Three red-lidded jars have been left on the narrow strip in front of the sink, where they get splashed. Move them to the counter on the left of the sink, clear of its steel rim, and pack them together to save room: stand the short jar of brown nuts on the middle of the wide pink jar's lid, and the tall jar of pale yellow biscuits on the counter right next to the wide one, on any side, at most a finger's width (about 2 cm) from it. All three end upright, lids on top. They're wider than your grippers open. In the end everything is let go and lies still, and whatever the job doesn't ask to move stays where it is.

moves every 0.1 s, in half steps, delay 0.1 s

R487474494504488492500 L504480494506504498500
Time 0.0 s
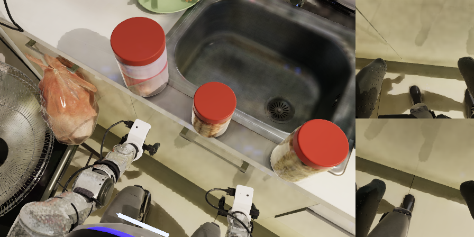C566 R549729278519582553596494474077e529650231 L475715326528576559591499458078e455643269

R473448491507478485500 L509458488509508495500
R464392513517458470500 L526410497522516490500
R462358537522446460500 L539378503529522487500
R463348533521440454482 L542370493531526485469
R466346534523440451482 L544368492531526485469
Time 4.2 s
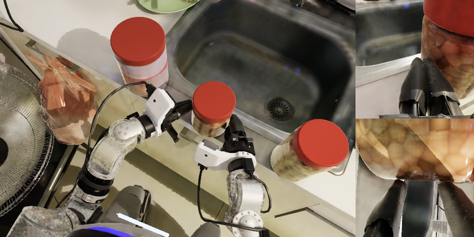C566 R531643311497532595515407532032e545644227 L510643322581521555557498418000e451647261

R474488505502490499500 L527490481499512498500
R474480505502490499500 L528482479499512498500
R474462505502492499500 L528462479499512498500
R472442506504490501500 L528444477501512497500
R472424506506490500500 L528424479502512495500
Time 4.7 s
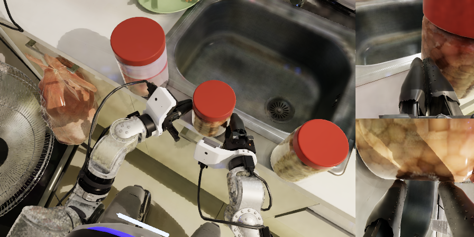C566 R531641312498534594515407534032e546644230 L510640322579523556558498419000e452646263

R472422504506488500500 L530420476502514493500
R471444502506490500500 L531444474500516494500
R473468501504490501500 L530468470500516494500
R473484501504490501500 L530484470500518494500
R472482504506488500500 L530482472502518493500
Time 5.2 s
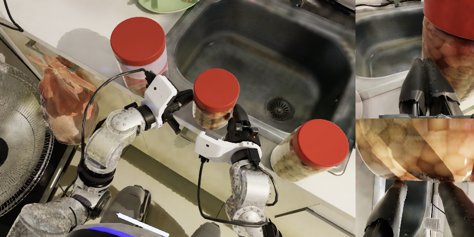C566 R531633312498534594516407534032e547642235 L510632323578524558560499420000e455644268

R472482504506490500500 L533482473502518493500
R474482503506490498500 L533482473502518493500
R474482503508490497500 L531484474502518493500
R472482504508488497500 L531484474502518493500
R474482505508488497500 L533482473502518493500
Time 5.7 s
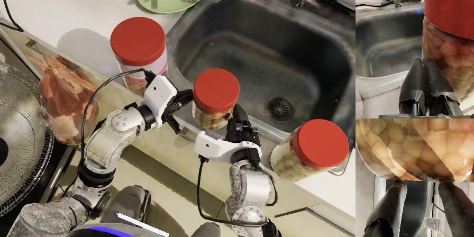C566 R531633312498534594516407534032e547642235 L510632323578523558560499420000e455644268

R474484505506488498500 L533484473500518494500
R474484505506488498500 L530486472500518494500
R474484503506488500500 L530484472500518494500
R467464510506488500500 L525464476500516494500
R461444514506486500500 L518446480500514494500
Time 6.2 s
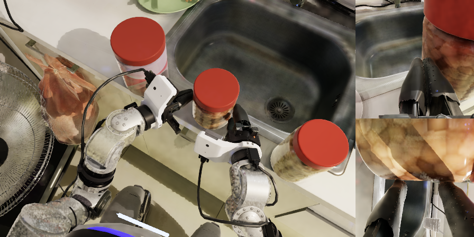C566 R531632312498534594516407534032e547641236 L510632323578523558560498420000e455643269

R453418522508484497500 L510420488502512493500
R447408524506482498500 L506410487501514496500
R446404526504482499500 L500404489499514496500
R446408526502484499500 L499410485497514497500
R445412529502484499500 L498412488496514495500
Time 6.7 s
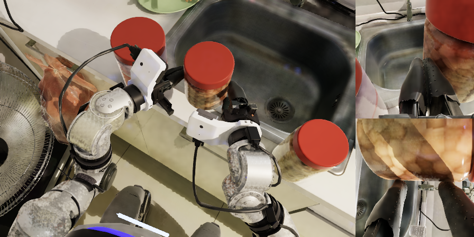C566 R524613317492531595514406532032e546631251 L503613328574520564566500424000e456633282

R445414531500484500500 L498412488494514496500e445410565
R440418535500482500500 L493412488492514495500
R433418539500480500500e477416553 L490410489491516493500
R425440546499478498500e473430542 L481434501493512492500
R418460549499476498500 L473456508493508492500
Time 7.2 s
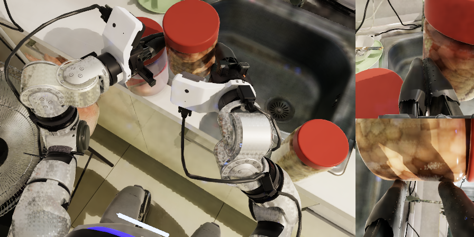C566 R517597324485531594512406533032e543618263 L495597333569521569571502429000e447618292

R429480539499478498500 L487472500495510493500e454472498
R425484538503478497500 L485478505497510492500e448476491
R417488541503476497500 L481482511498508490500
R421486535503476497500 L485484512498508490500
R420486531505476496500 L486482514500506489500
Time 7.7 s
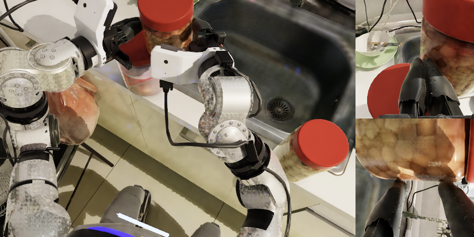C566 R507596334478533592510407536032e536612268 L484595339563524574576501435000e436613291

R419484530505476496500 L487482511500506489500e463482486
R414484527505474496500 L484482514501504491500e462482484
R428482518505476496500 L498482505500508489500
R434484511506478498500 L503480503502510489500
R432482506508478497500 L501480502502510489500
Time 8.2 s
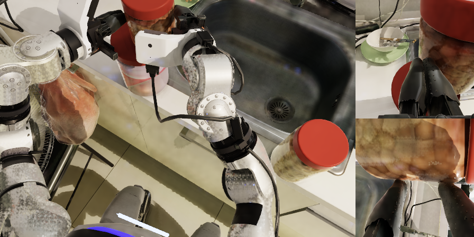C566 R500597343472534590507407537032e530609270 L476596344559525577579500439000e429610287

R431482504508478497500 L501480502503508490500
R436480500508480497500 L504480501505508490500
R437480497508480497500 L506478500505508490500
R437478497508480497500 L506476500505508490500
R435478496508478497500 L506476500505508490500
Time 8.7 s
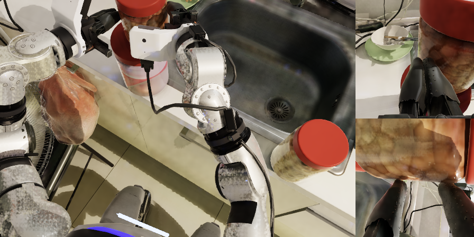C566 R497598346470534589507407537032e528607271 L473597346557525578581500441000e427610286

R437478496506478498500 L506476500505508490500
R441478490506480498500 L511476496505510490500
R444476486508482497500 L515474495505510490500
R446476486508482497500 L518474491505510490500
R446474486508482499500 L518474491505510490500
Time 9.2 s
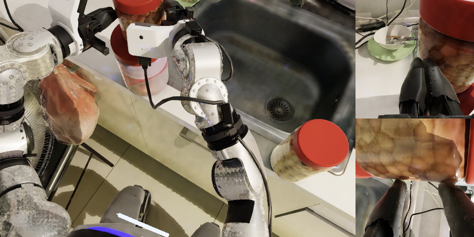C566 R495598347469534589506408538032e526606271 L471598348556525579581500442000e427610286

R445476484508482497500 L518474491505510490500
R447474483508482497500 L518474491505512490500
R447474483508482497500 L520474491505512490500
R447474483508482497500 L518474491505512490500
R447474483508482497500 L518474491505510492500
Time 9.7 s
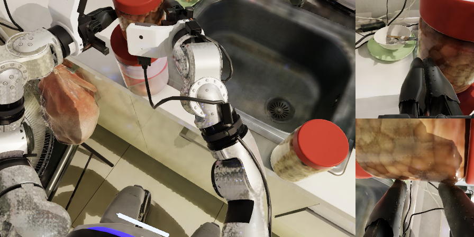C566 R495598347469534589506407538032e526606271 L471598348556525579581499442000e426610286

R447474483508482497500 L518474491505510492500
R447474483508482497500 L518474491505510492500
R447474483508482497500 L518474491505510492500
R432474478508482497500 L503474486505510490500
R418474473508482497500 L489474481505510490500
R421480476508482497500 L495480481505512490500
R437484480509484497500 L511484483505514492500
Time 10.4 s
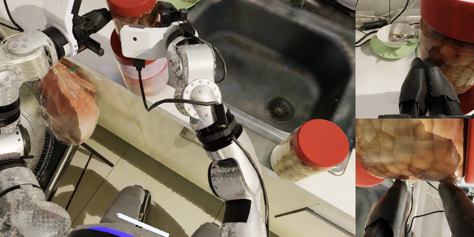C566 R492599346468535588506408539032e525607271 L468599347555525579582499443000e425611285

R449488482511484496500 L520488486505514492500
R449490482509484497500 L521490488505514492500
R450488484509482497500 L521486488507512489500
R450486484509482497500 L521484488507512489500
R458486485508486497500 L516486490504510494500
